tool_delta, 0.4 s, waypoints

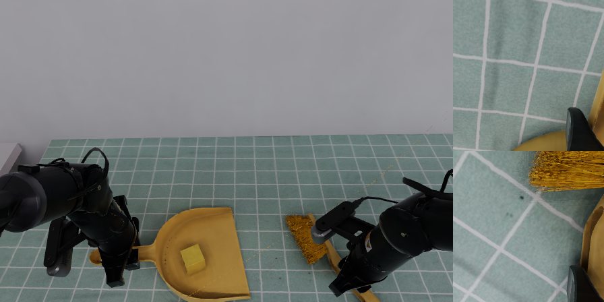R 203 573 239, -7 99 11, 83 -1 55, 23. L -176 538 265, 8 99 8, -15 -7 99, 28. Camera 591, -2 73 69, 100 2 0

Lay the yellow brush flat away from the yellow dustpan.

R500500501500499500534 L500500501500501501532
